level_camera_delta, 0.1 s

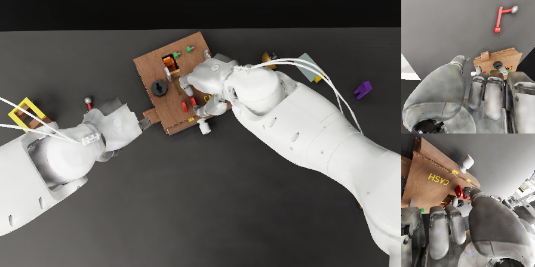R -15 944 295, -24 96 -10, 38 0 -92, 26, tips -49 -75 195, -44 -107 193, -23 -75 100, -5 -78 94, 15 -85 83. L -149 890 204, -11 98 16, 63 -5 78, 29, tips -42 78 196, -41 115 195, -17 77 102, 2 78 96, 21 80 84. Camera 1026, 0 97 23, 100 0 0

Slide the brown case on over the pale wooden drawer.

R499504500500500500503t500499500i500500500 L500500500500500500502t500501500i500500500m500500500l500500500
